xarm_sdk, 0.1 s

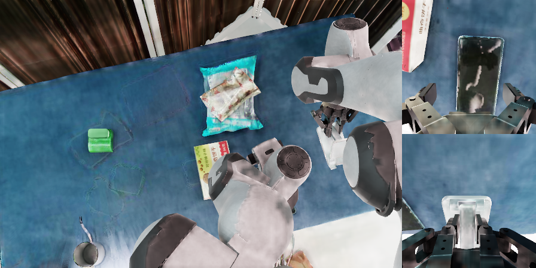R 459 -390 122, -50 -1 -86, 3 -100 0, 19. L 352 -194 73, -2 0 -100, 24 -97 -1, 85. Camera 252 17 1245, 23 -5 -97, -21 -98 0
right.set_servo_cartesian([459.1, -390.4, 122.2, -179.7, 30.3, 2.0])
right.set_gripper_position(193)
left.set_servo_cartesian([351.5, -194.3, 73.1, -179.7, 1.3, 13.8])
left.set_gripper_position(848)

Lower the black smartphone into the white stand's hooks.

right.set_servo_cartesian([459.1, -390.3, 122.1, -179.7, 30.3, 2.0])
right.set_gripper_position(1)
left.set_servo_cartesian([355.7, -205.0, 52.8, -180.3, 0.4, 11.1])
left.set_gripper_position(850)
